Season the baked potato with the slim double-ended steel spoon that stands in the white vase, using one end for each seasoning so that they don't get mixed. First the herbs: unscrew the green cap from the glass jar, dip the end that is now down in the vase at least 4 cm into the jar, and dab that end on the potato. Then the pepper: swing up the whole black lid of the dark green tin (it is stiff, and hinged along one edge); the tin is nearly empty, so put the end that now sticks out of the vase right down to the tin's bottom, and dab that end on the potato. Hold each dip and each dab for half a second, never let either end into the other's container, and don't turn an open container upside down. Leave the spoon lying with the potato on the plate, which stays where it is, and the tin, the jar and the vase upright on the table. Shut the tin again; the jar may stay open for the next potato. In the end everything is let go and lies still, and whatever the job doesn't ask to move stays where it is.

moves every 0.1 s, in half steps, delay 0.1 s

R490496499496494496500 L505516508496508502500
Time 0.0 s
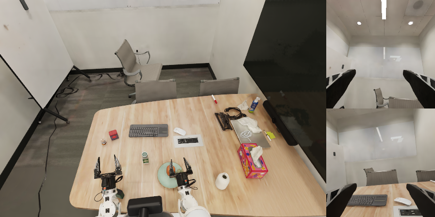C546 R515756384483478596598510520083e527763243 L414717369490447584599498511082e423764236

R480494497491486491500 L513532517492514505500
R458484493483472483500 L524566534481528513500
R443480490475462478500 L533594546473542516500
R435468488474458474500 L534608554469546518500
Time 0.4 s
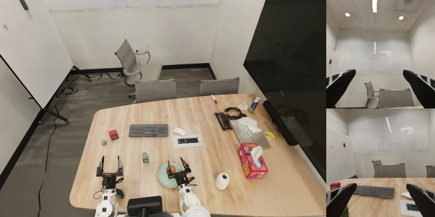C546 R508756383467491594594505534083e533763245 L418726374507455589600504494082e415763238

R435464490474456472500 L534610556469546518500
R434462492476454472494 L534612556471546518495
R434462494476454474494 L532612554471546518495
R436466496478456472495 L532614554469548518495
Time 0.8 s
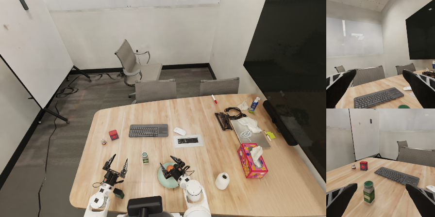C546 R494752380439520577578500562079e549766260 L427749385544478587590511458080e397761249

R434468498480454469500 L532612556469548518500
R438480504482454465500 L530612558469546520500
R441484510484456463500 L530612556469546520500
R453502517489458457500 L528608554471542516500
